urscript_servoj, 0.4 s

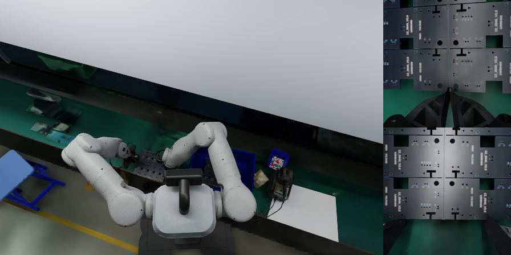R joints -168 105 125 -94 127 19 -12, 292 109 28, 6 18 -98, 95 -30 0, 82. L joints 161 47 -98 -93 -34 -11 -16, 355 307 26, 8 -23 -97, -95 29 -14, 5. Camera -125 -15 1321, 48 -2 -88, -3 -100 1
servoj([-2.9332, 1.8352, 2.1782, -1.6404, 2.2152, 0.3370, -0.2167]) # right
rq_move(0) # right
servoj([2.8046, 0.8138, -1.7027, -1.6224, -0.5924, -0.1878, -0.2741]) # left
rq_move(241) # left

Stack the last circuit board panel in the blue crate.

servoj([-2.9138, 1.8404, 2.1964, -1.6400, 2.2193, 0.3201, -0.2096]) # right
servoj([2.7888, 0.8084, -1.7051, -1.6488, -0.5962, -0.1989, -0.2785]) # left
rq_move(244) # left
